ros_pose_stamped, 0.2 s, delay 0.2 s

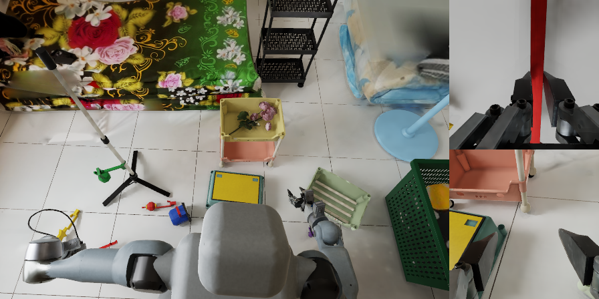R 416 -301 247, 79 26 -56, 27 -96 -6, 61. L 67 729 52, 0 2 -100, -89 -45 -1, 12. Camera -48 40 1535, 45 1 -89, 6 -100 2
right_pose: {position: {x: 0.4158, y: -0.3008, z: 0.2472}, orientation: {x: -0.878, y: -0.108, z: -0.458, w: 0.090}}
right_gripper: {position: 0.0613}
left_pose: {position: {x: 0.0668, y: 0.7285, z: 0.0517}, orientation: {x: -0.851, y: 0.526, z: 0.007, w: 0.008}}
left_gripper: {position: 0.0118}

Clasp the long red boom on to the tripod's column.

right_pose: {position: {x: 0.3900, y: -0.2461, z: 0.2551}, orientation: {x: -0.874, y: -0.099, z: -0.452, w: 0.145}}
right_gripper: {position: 0.0378}
left_pose: {position: {x: 0.0774, y: 0.6937, z: 0.0952}, orientation: {x: -0.850, y: 0.527, z: -0.014, w: -0.007}}
left_gripper: {position: 0.0000}
